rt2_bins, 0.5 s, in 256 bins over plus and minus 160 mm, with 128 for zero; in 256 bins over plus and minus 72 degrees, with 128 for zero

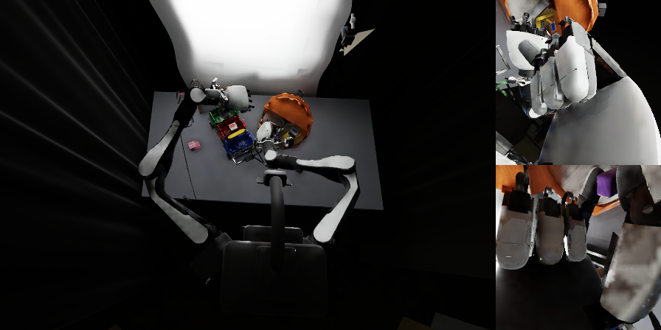R 488 -75 61, 17 -35 -92, -90 -44 0, 16, tips 32 96 73, 33 53 78, 25 75 10, 40 75 -2, 55 74 -17. L 509 128 251, -36 -14 -92, 35 -94 1, 48, tips 33 -111 71, 34 -38 74, 16 -73 11, 30 -72 -4, 44 -72 -18. Camera -34 59 1192, 31 0 -95, 5 -100 2

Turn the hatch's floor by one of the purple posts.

0 168 163 128 128 128 128 255 128 128 128 128 128 128 128 128 128 128 128 128 128 128 128 128 128 128 128 128 128 112 128 128 128 128 128 128 128 128 128 128 128 128 128 128 128
